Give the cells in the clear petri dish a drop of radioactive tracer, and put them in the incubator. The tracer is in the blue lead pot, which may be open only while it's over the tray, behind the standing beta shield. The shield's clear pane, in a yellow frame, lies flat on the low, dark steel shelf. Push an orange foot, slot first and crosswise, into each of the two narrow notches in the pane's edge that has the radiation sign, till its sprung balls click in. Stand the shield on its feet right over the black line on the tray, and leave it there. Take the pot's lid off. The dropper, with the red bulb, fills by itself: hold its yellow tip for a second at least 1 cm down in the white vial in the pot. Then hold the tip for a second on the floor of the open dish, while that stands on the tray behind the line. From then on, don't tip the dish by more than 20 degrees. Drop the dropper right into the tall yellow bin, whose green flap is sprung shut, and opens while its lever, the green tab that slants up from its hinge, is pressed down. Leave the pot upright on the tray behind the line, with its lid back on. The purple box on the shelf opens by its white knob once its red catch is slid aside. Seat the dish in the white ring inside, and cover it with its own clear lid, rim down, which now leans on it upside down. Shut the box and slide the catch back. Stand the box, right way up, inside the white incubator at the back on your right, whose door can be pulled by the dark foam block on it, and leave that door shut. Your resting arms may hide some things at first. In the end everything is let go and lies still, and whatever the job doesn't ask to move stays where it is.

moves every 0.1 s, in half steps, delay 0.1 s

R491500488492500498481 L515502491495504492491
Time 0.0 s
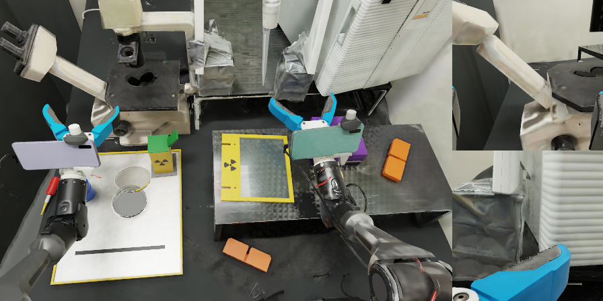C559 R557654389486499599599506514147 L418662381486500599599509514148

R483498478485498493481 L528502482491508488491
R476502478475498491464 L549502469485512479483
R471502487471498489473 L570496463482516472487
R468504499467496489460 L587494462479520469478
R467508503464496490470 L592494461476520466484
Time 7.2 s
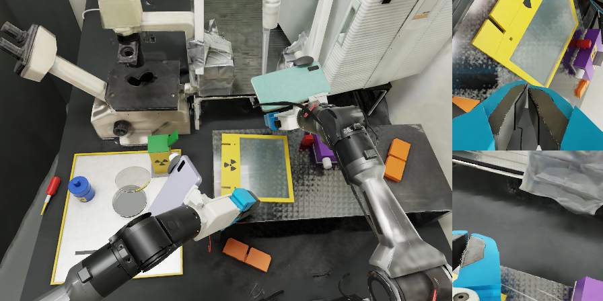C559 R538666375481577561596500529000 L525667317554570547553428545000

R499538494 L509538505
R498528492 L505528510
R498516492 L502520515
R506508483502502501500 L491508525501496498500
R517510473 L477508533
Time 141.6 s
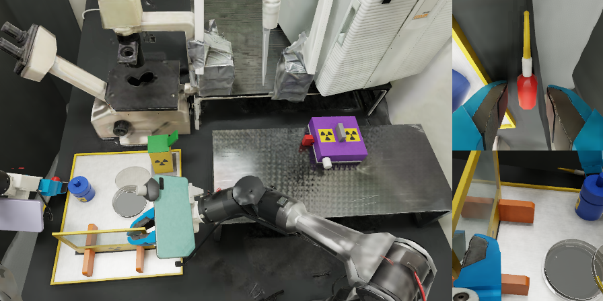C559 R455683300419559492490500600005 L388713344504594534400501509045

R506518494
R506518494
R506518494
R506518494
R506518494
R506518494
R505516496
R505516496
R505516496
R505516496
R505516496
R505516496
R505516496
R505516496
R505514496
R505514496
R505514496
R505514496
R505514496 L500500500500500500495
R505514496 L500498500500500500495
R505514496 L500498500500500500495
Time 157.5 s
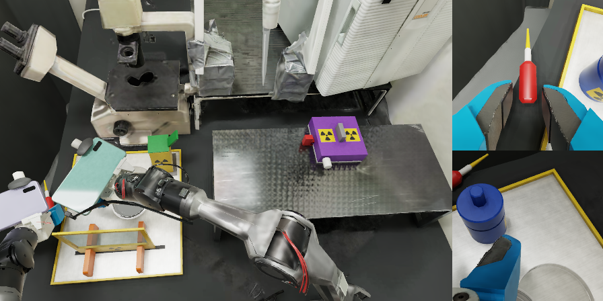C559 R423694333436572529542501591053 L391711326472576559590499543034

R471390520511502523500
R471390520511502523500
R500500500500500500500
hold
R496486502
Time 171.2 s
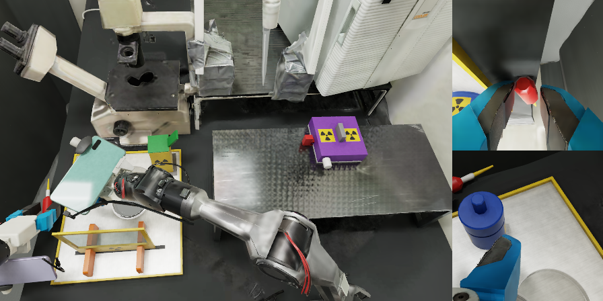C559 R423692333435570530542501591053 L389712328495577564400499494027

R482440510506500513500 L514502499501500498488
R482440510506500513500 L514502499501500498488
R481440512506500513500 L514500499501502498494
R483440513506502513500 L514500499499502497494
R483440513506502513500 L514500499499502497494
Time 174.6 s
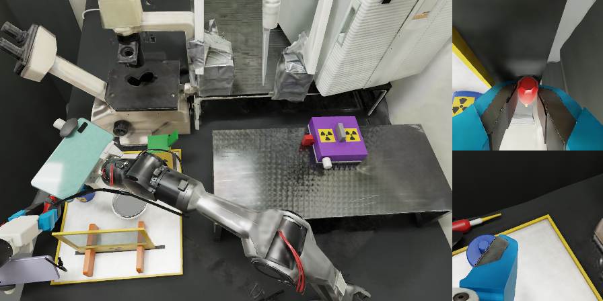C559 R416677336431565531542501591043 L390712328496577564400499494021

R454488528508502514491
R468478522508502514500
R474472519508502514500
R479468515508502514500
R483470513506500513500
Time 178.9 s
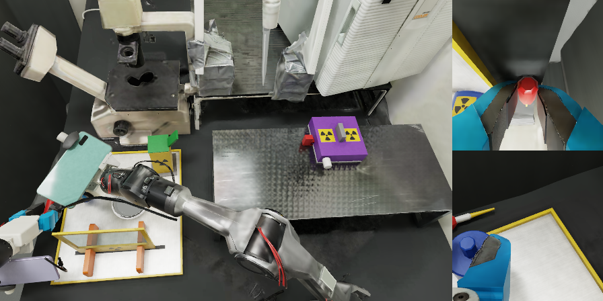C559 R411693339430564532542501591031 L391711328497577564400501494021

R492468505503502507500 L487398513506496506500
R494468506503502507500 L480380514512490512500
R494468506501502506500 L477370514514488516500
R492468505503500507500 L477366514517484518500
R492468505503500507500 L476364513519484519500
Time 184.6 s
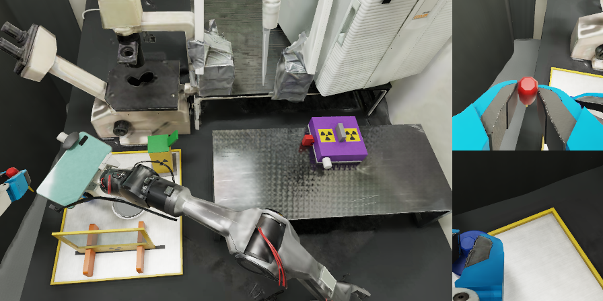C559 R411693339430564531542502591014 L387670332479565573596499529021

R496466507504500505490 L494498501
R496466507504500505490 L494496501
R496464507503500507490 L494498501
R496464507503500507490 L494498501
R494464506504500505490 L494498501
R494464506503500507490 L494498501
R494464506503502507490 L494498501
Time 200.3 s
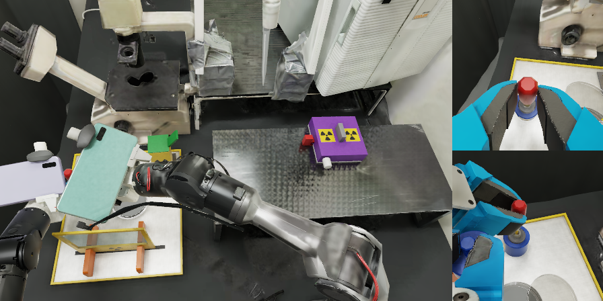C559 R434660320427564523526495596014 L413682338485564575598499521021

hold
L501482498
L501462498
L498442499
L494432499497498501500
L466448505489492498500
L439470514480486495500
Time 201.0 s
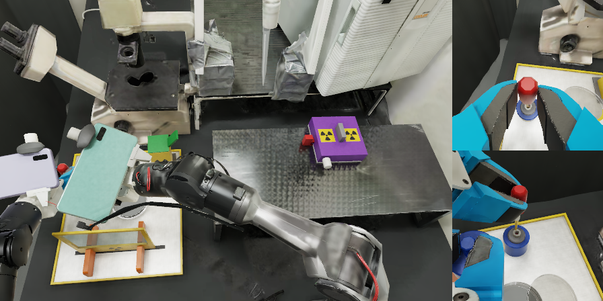C559 R434660320427564523526495596014 L412675338484564575598499522021

L448494512480488495500
R487512510500502500490 L443508512476488493500
R473522521498506499490 L438512513475488491500
R473520521 L448508512478490494500
R462524531499508502490 L454508509482490496500
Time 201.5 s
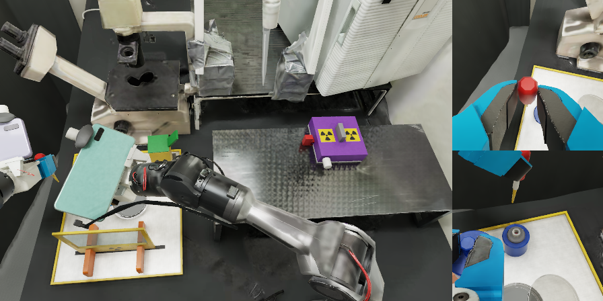C559 R432663322428566523528497596014 L399670341480574564595498532021

R452526536501508503490 L461508509483492494500
R453520534500508504490 L465508507484492495500
R452526536500508504490 L470508503488494497500
R448530539500510504490 L478508501489494498500
R452524536501508503490 L483508501492496498500
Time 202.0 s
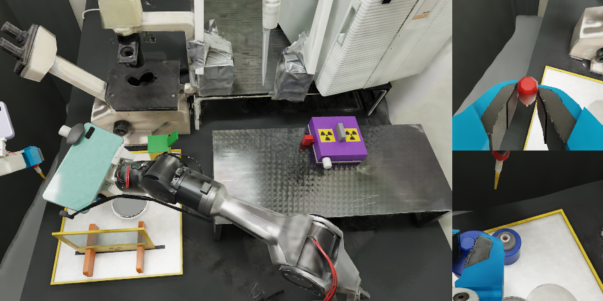C559 R424672328430566526534499594014 L392670343479580556593499537021

R451528538500508504490 L488508500494496499500
R450532540500510504490 L491508499
R456526537500508504490 L494508499
R460528534500508504490 L496508500
R464526527501506506490 L496508500
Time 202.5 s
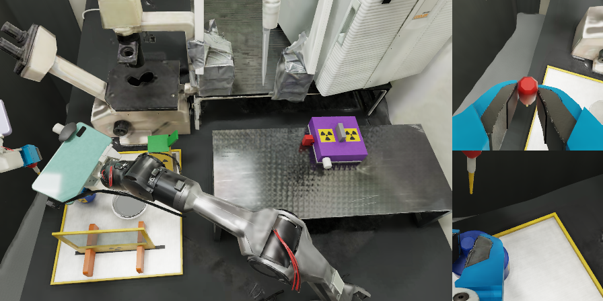C559 R415681335431566529539502592014 L390670343479581555593499537021

R474514524504506505490 L496508500
R483514516504504505490 L496508500
R490512508 L496508500
R491502504 L496506500
R494508501
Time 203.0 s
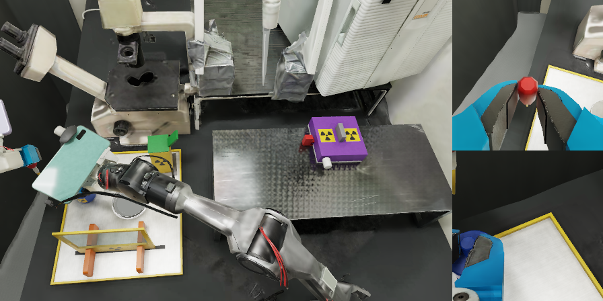C559 R411688339431565531543502590014 L390671343479581554592499538021

R498512499
R498510499
R498510499
R497508498
R497508498
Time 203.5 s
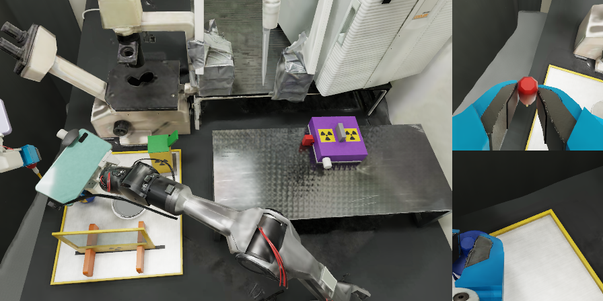C559 R411691339430564532543502590014 L390671343479582554592499538021

R497510498
R499514497
R500516496
R502516497
R504516493
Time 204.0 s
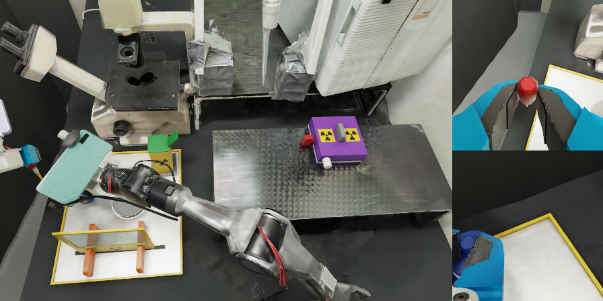C559 R410691340429562533543502590014 L390671343479582553592499538021

R506518494499498494490
R506516494
R506516494
R506518494
R506518494
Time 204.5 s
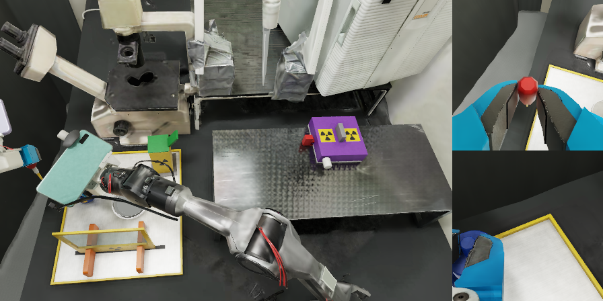C559 R410691340429562532543502590014 L390671343479582553592499538021

R506516494
R506518494
R506518494
R506516494
R506516494
R506518494
R506518494
R506516494
R506518494
R506518494
R507514493
R511512490
R512514488
R512516488
R512520488
R510524487499498494490
R510524487499498494490
R510524487497498493490
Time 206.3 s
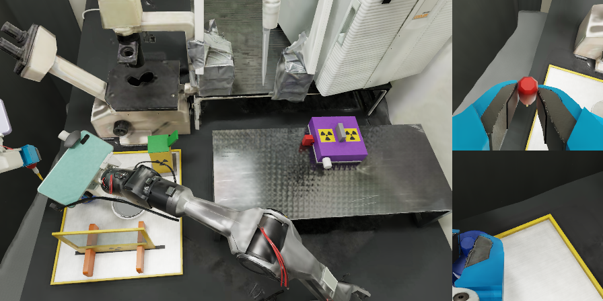C559 R410691340428562533543502590014 L390671343479582553592499538021

R510524487497498493490
R509524489497498493490
R509524489497500493490
R511524490497500493490
R511524490497500493490
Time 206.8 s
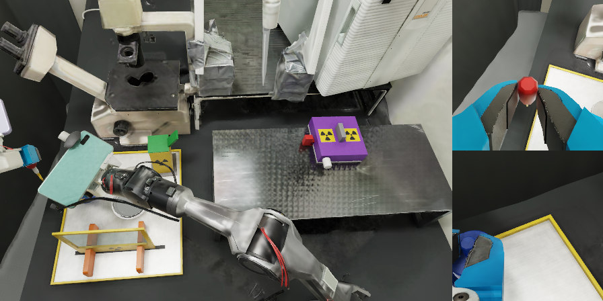C559 R410691340428561533543502590014 L390671343479582553592499538021

R510524487497498493490
R510524487497498493490
R510524487498498492490
R509524489498498492490
R509524489497500493490
R510524487497498493490
R510524487497498493490
R510524487498498492490
R509514489498498492490
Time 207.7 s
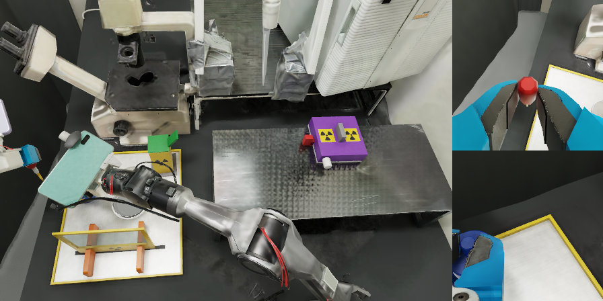C559 R410691340428561533543502590014 L390671343479582553592499538021

R510506492498500492490
R508498491496498491490
R505488491497498493490
R506482494
R504474498
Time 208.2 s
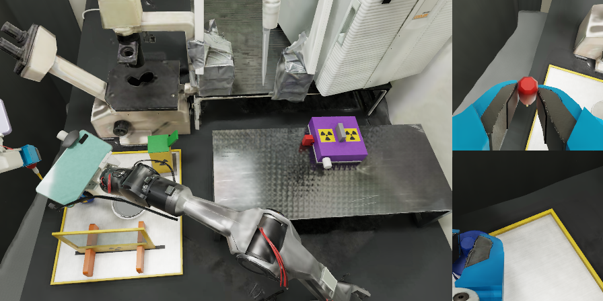C559 R411691339430565531543502590014 L390671343479582553592499538021

R501476498
R500480500
R498484499
R500484500
R500486500
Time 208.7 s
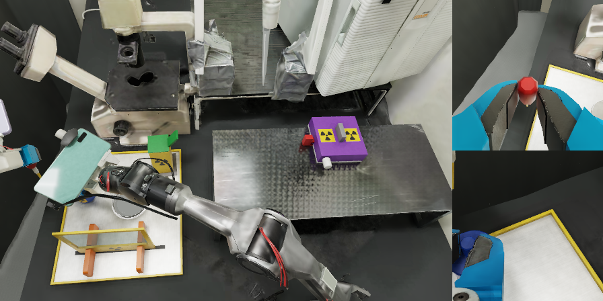C559 R411690338431565531542502591014 L390671343479582553592499538021

R500486500
R501488498
R501488498
R500486500
R500488500
R500488500
R500486500
R499486497
R501488498
R501492498
R504498498
R504502498
R504506498
R500500500
R503502499
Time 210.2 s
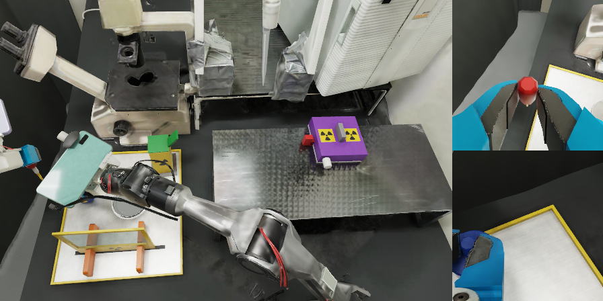C559 R412692338431565531543502590014 L390671343479582553592499538021

R503504499
R503506499
R504506498
R505506496
R505506496
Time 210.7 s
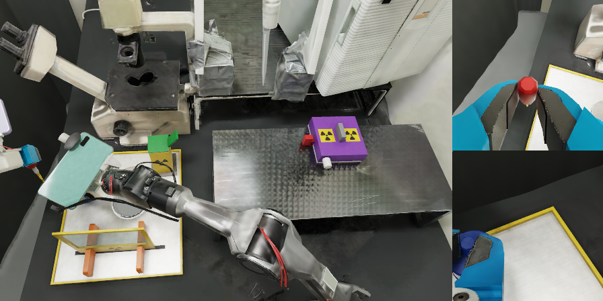C559 R411693338430564531542502591014 L390671343479582553592499538021

R505506496
R504506498
R504506498
R504506498
R504506498
R504504498
R504504498
R504504498
R504504498
R504504498
R504504498
R504504498
R504504498499500497527
R504504498499500497527
R504504498499500497520
R504504498
R504504498
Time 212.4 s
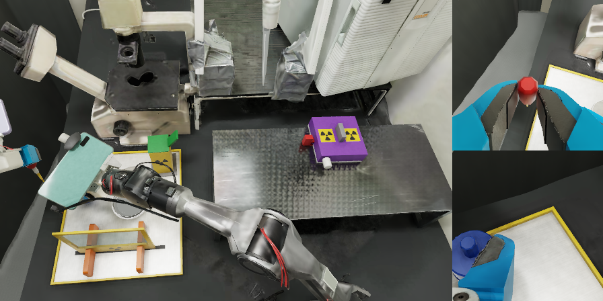C559 R411693338430564531542502591039 L390671343479582553592499538021

R504504498
R504504498
R515484495
R525464490
R538442488
R544422490
R534436495
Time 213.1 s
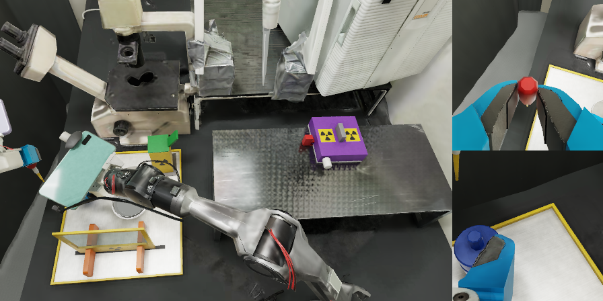C559 R415688336431565531542502591039 L390671343479582553592499538021

R545450507501500498491
R562462517500500496491
R580464526500502493495
R584460531500500493490 L514490497500504500500
R583456530501500494491 L526482495502506501500
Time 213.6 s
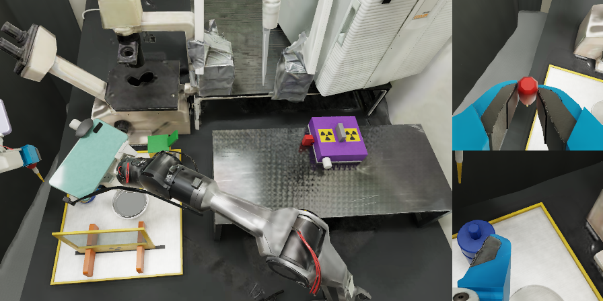C559 R425678337431566531541501591029 L390671343479582553592499538021

R584458528501500494495 L537474493503510502500
R561472516 L531476496503508502500
R561474519500498496490 L541470490505510503500
R566474522499498494490 L557468488506512501500
R578468529500498493495 L570462485506516501500
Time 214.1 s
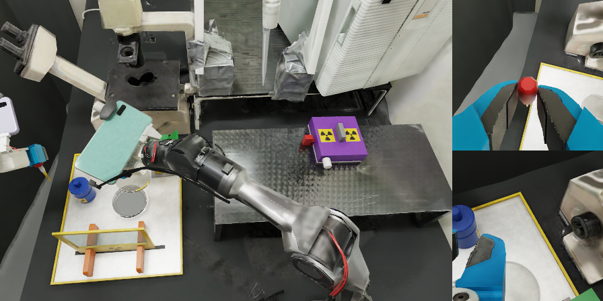C559 R439670342433568531541499591016 L396667343481581555594499533021

R561474523 L555472487504512500500
R558472524500498496493 L559484485504512500500
R562470529500496496493 L570492485504514500500
R572468535 L585492484506518499500
R555466529 L563492489506514499500
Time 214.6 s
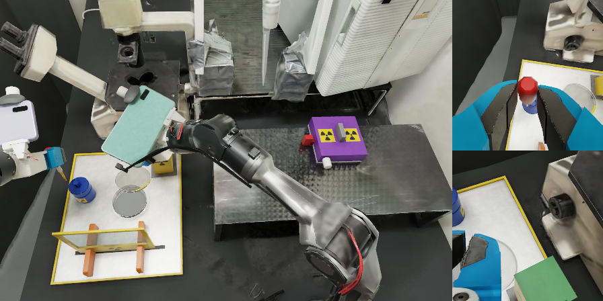C559 R452666348436571529540499592004 L410663341487580559597499523021

R552466530501498498496 L562502491504514498500
R556468532 L566512491503516499500
R569470537498498499500 L581520491503520499500
R554476531 L560514494503514499500
R542480531498498499500 L555520494504514500500
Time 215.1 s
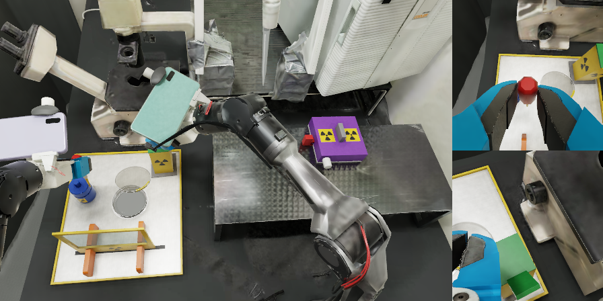C559 R463662354436572528540499592000 L423666338494580560599498512021

R531484533 L556528492503516502500
R531492538498496499500 L564536492503518502500
R524502529 L548526494502514501500
R517506522 L540522496503512499500
R508506517498496496500 L534516498504510500500
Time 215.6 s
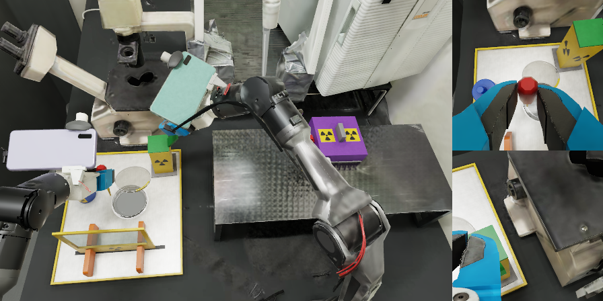C559 R470659362436571528539499592000 L435674336501581559600499501021

R505504515 L534516498504510500500
R506504513 L533516497504510500500
R505504510 L524508499504506500500
R505504510 L519504500504506500500
R504504509 L516502501
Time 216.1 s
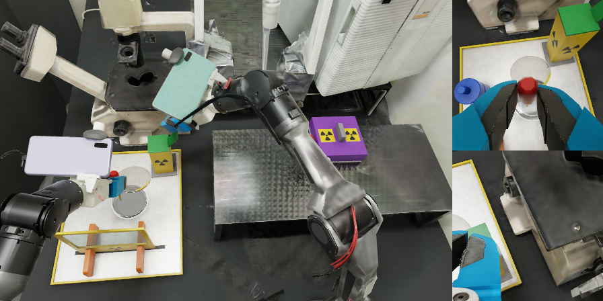C559 R471660364436573526538500593000 L442679335504581558600499494021

R504504509 L514502499504504500500
R503504511 L515502498
R502502508 L515502498503504499500
R504500505 L514504499503506499500
R503500502 L512500500
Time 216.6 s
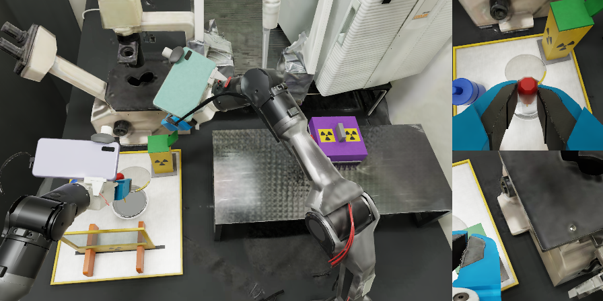C559 R471661366436573526538500593000 L445680334505581558600500492021

R503500502 L509498501
R503500502 L507496500
R503500502 L506496501
R503500502 L506496501
R503500502 L506494501
R503500502 L507496500
R503500502 L507496500
R503500502 L506496501
R503500502 L506494501
R503500502 L506494501
R503500502 L506494501
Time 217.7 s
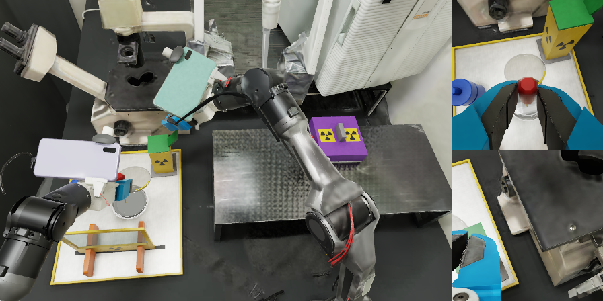C559 R471661366436573526538500593000 L445681334505581558600500491021

L506494501
L506494501
L507494500
L506494501
L506496501
L504496500
L504496500
L506512499
L506530499
L506534499
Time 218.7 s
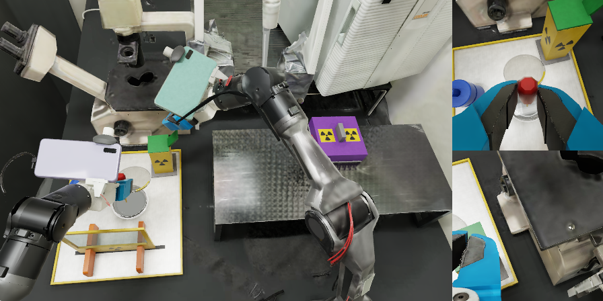C559 R472661366436573526538500593000 L445682334506581559600500490021

L503530499
L503520502
L502516504
L501516503
L501518503
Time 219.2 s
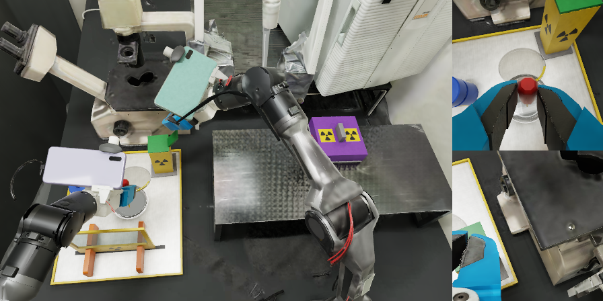C559 R472661366436573526538500593000 L446689334506581558599500489021

L499510502
L498508503
L498508503
L498510503
L496512502
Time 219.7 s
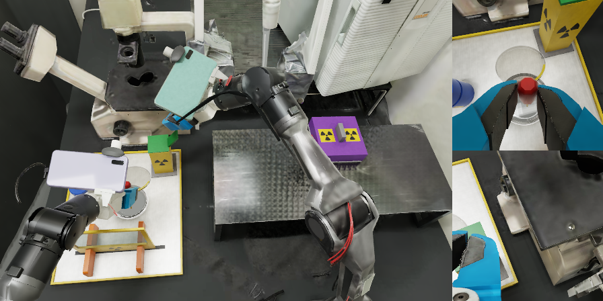C559 R472661366436573526538500593000 L446691334507581559599500489021

L496518500
L495520497
L494520494
L493520493
L492520490
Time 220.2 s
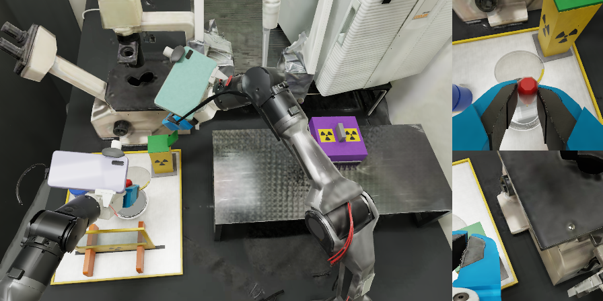C559 R472661366436573526538500593000 L447691335508579561599499488021

L492520490
L493520489
L493520489
L495520490
L493520489
L493520489
L492520490
L492520490
L493520489
L493520489
L493520489
L493520489
L493520489
L495520490
L495520490
L494518491
L495518490
L495518490
L495518490
L495518490
L495518490
L495518490
L495516492
L495516492
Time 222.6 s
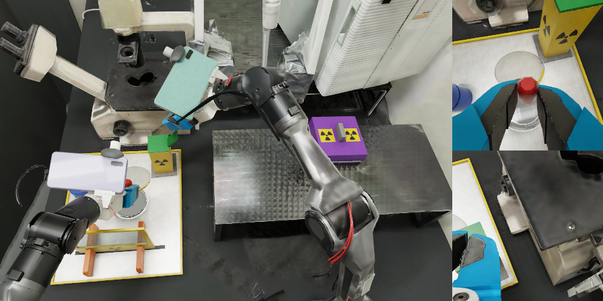C559 R472661366436573526538500593000 L447691336508578562599499489021

L496516491
L496516491
L496516491
L496516491
L496516491
L496516491
L496516491
L495514492
L496514491
R493518500 L496514491
R487536499 L496514491
R487548499 L496492491
R488548497 L496468491
R497532498 L497440493
R504520500 L501412503503500499500
